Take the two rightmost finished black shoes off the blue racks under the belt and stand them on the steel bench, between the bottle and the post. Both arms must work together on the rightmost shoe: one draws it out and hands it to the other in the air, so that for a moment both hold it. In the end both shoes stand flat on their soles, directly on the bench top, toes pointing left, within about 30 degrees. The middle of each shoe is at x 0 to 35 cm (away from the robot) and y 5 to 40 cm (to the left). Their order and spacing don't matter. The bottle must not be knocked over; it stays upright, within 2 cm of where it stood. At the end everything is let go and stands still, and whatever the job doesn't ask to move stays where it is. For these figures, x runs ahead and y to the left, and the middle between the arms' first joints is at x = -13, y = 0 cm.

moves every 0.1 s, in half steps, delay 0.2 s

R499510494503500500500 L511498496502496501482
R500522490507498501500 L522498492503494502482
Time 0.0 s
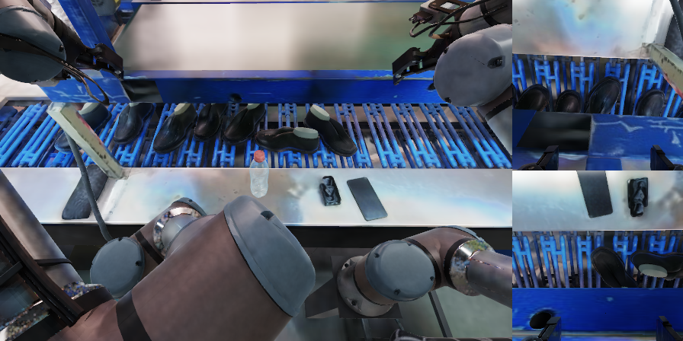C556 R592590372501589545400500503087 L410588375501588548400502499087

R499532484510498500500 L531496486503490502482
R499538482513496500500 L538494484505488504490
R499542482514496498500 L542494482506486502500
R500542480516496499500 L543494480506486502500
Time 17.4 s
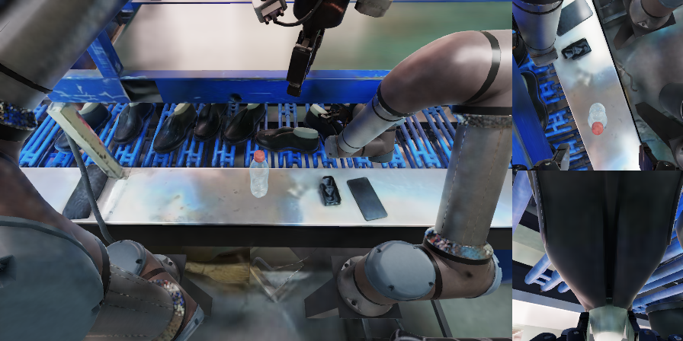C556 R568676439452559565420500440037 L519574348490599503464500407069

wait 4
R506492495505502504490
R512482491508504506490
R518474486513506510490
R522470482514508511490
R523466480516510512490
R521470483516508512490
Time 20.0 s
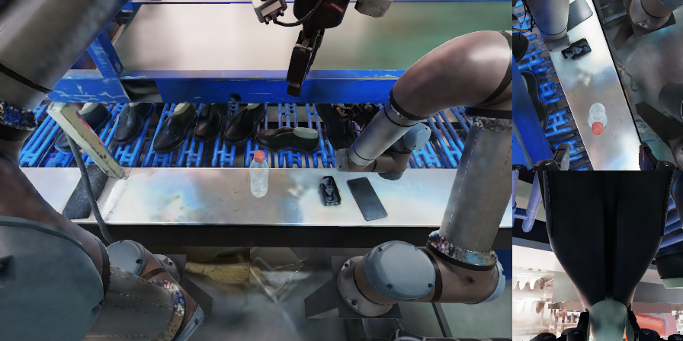C556 R578655429454532583413500451037 L519574348490599503464500407069

R508462471512508507490
R506464467517508508490
R505464464518508509490
R502466461518508509490
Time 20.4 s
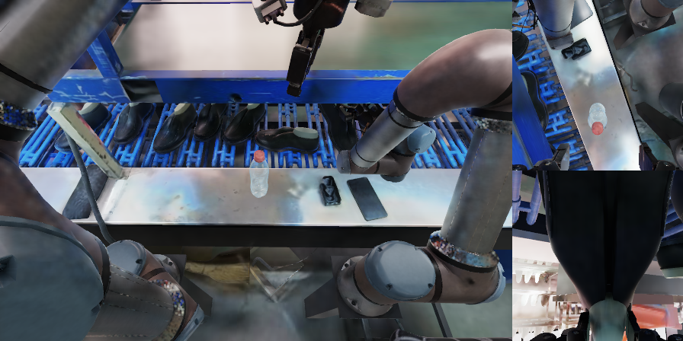C556 R579651426455529585411500454037 L519574348490599503464500407069

R502470461517508511490
R499474459515506509490
R498476458515506509490
R494480455517504508490
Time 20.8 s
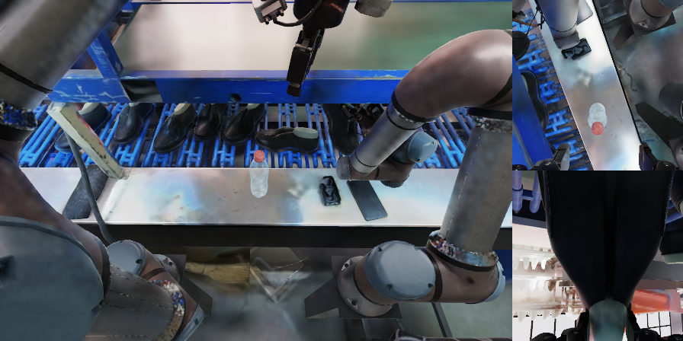C556 R579646422457520588410500457037 L519574348490599503464500407069

R493482454517504508490
R490482454517504508490
R490482454515504507490
R490484457514504508490
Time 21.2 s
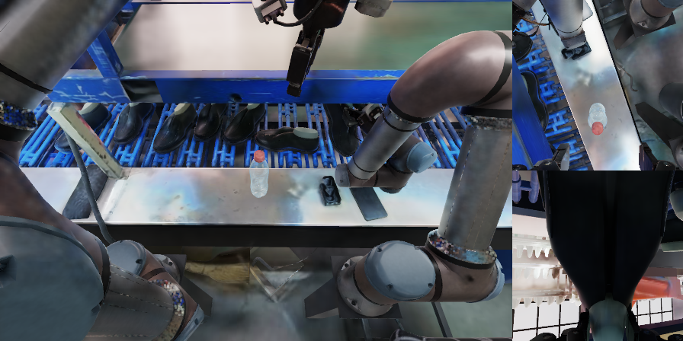C556 R579643417459512590409500458037 L519574348490599503464500407069

R489484456511502506490
R486486456506500505490
R483486456503498502490
R482486455502496501490
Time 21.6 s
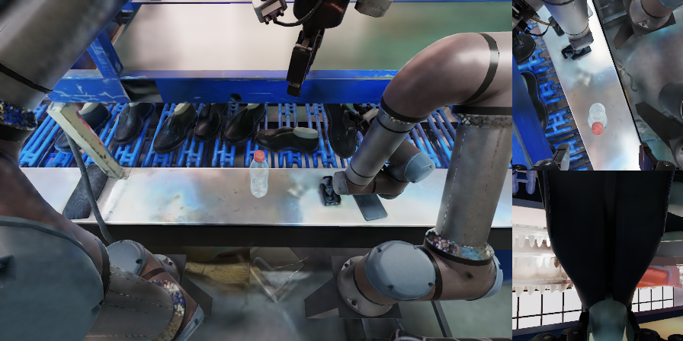C556 R578641412460506591408500460037 L519574348490599503464500407069

R482484455
R480482454500494500490
R480482454500494500490
R480482457
